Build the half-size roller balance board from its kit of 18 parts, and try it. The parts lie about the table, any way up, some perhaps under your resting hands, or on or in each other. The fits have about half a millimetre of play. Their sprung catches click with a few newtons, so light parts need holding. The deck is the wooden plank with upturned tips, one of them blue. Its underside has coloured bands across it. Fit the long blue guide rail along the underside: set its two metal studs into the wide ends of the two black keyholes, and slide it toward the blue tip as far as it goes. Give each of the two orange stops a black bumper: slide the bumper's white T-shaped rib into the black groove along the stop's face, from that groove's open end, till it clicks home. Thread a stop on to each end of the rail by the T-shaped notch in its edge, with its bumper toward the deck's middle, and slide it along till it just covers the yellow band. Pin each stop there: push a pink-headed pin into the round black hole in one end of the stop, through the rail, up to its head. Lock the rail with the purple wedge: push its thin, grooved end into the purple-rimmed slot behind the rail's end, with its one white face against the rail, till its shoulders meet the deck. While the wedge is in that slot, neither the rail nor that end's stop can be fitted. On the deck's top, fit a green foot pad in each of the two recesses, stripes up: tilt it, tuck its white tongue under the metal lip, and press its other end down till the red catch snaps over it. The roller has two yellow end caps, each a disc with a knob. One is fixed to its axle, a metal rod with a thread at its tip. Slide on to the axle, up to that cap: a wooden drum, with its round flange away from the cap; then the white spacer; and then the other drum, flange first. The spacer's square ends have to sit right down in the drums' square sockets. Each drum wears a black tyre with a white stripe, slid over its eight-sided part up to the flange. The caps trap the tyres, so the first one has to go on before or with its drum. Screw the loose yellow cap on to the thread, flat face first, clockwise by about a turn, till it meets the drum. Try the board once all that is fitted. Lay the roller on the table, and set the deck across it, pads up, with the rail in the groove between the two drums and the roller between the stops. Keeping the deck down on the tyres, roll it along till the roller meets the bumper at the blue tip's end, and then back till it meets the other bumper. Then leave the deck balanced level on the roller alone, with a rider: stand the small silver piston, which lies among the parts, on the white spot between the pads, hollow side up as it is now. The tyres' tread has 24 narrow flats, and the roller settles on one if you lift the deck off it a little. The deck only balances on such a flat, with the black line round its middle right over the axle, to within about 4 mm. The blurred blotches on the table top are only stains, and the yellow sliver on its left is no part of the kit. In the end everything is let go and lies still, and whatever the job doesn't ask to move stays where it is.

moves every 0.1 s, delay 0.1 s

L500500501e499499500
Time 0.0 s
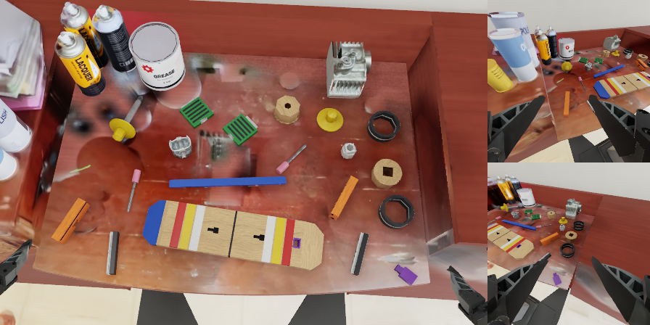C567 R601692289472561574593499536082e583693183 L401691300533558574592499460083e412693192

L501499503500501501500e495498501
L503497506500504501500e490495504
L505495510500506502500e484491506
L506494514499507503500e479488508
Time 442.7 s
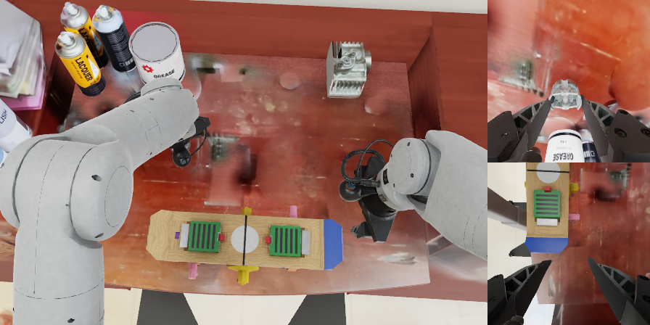C567 R559706313480598503504498600070e579587253 L466730362492596525404500471050e457610292

R525502499e504502500
R505501499
hold
hold
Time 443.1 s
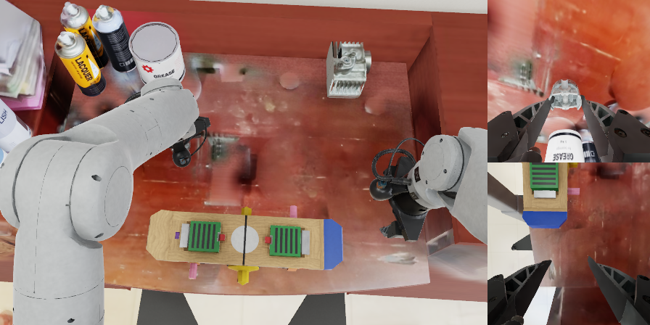C567 R569707313483599501505500600070e581589253 L466730362492596525404500471050e457609292

hold
L502497495500499500490e495496498
L507489482499496500490e485487492
L516477468499494499490e473478485
L524466461500494498490e467473479
L526462462501496498490e469476478
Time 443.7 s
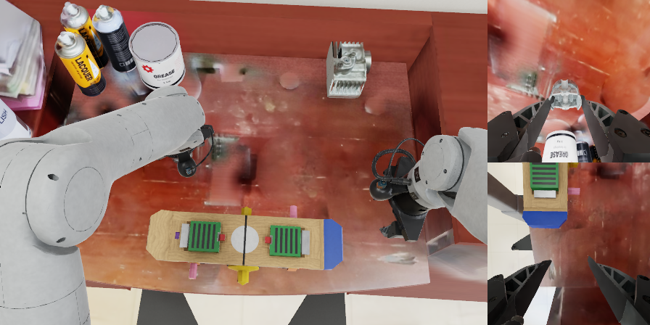C567 R569707313483599501505500600070e581589253 L469725352490597523406498465050e450604289

L520471474e478484483
L510486490e490493492
L502496499
hold
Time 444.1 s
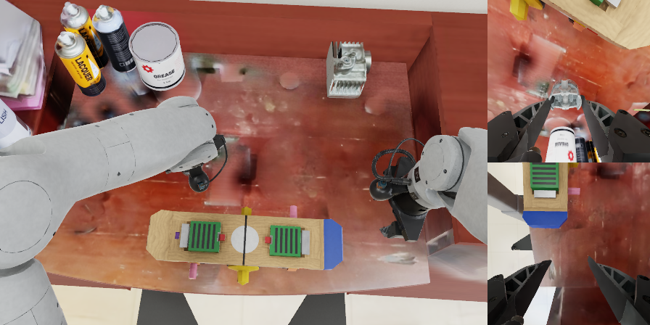C567 R569707313483599501504500600070e581589253 L475716343491597524407500463050e443598284

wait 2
L512498494500499499490e503498499
L540493477501498497490e513492495
L567488452501498496490e525485489
L572488429500498498490e533482484
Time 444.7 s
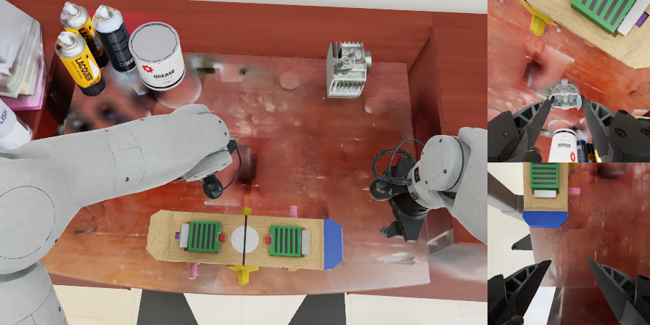C567 R569707312483599501504500600070e581589253 L485714336493597524409504459050e446596282

L555492418499498502490e534482481
L532497423498499506490e530486483
L513499449499500506490e520491488
L504500479e508496494
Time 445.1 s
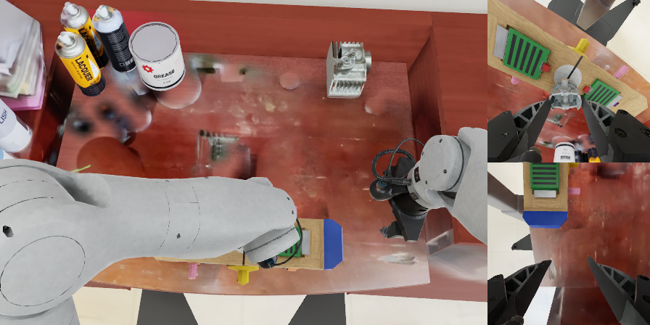C567 R569707312483599501504500600070e581589253 L503711303488597522411499455050e457590275

L500500496
hold
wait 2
L501504501
L501509501502500500490
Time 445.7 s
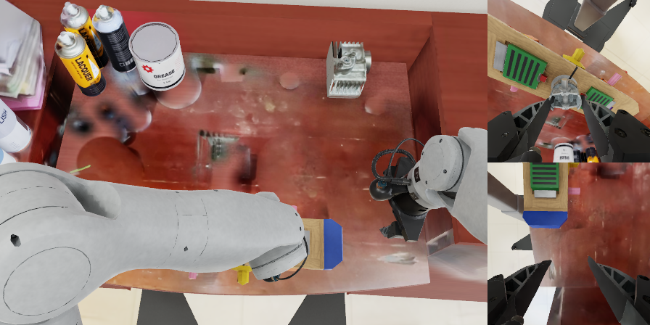C567 R569707312483599501504500600070e581589253 L503711302487597522411499455050e459590274

L501508500
L499506498
L500504500
L500504500
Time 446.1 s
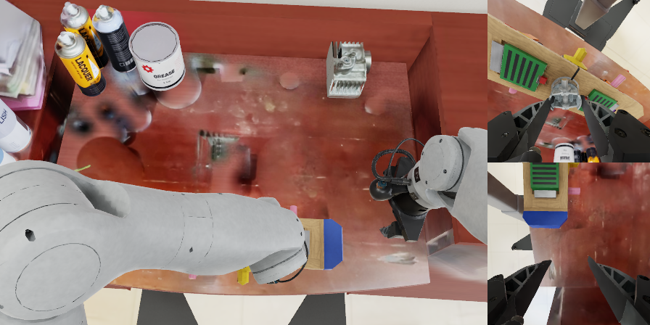C567 R569707312483599501504500600070e581589253 L504713303487596524411500455050e460591275

L500502500499500500516
L500501500500500500516
L500500501500500500513
hold
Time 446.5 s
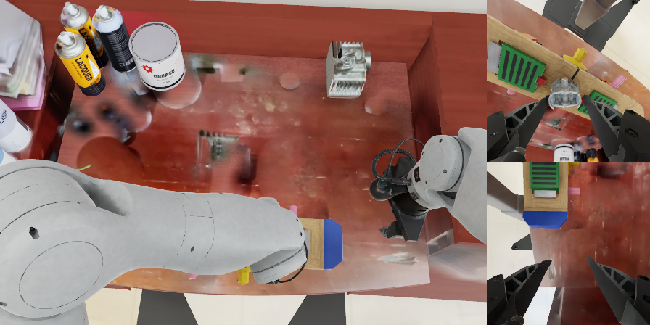C567 R569707312483599501504500600070e581589253 L504714302487596524411499455063e460591276

hold
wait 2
L501495499
L501489497
L503485497
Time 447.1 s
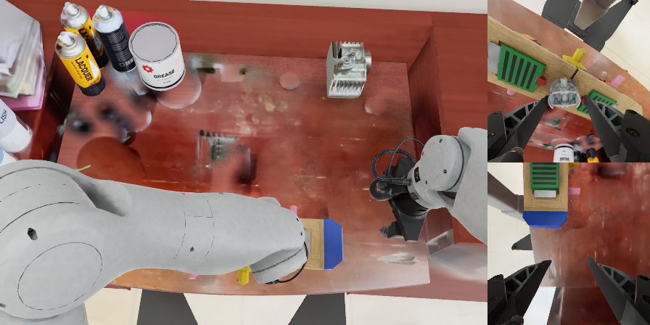C567 R569707312483599501504500600070e581589253 L504712302487596524411499455064e460590275

L503485497
L503485497
L503485496
L503486496
